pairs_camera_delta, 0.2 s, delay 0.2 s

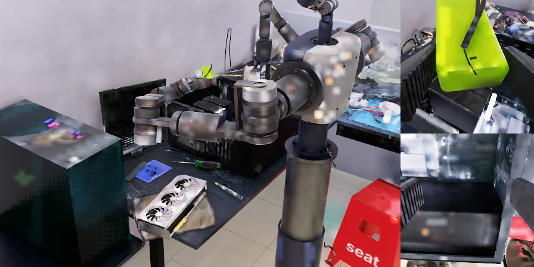R 288 -238 2374, 2 90 43, 61 -35 71, 73. L 23 -223 2209, 24 -14 96, 97 3 -24, 57. Camera 1222, 0 -88 -48

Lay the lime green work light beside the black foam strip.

R: position x=+0 y=+0 z=+0 rotation rx=+0.0 ry=+0.0 rz=+0.1 grip=+1 | L: position x=-9 y=+0 z=-7 rotation rx=+0.4 ry=-0.4 rz=-0.8 grip=-21
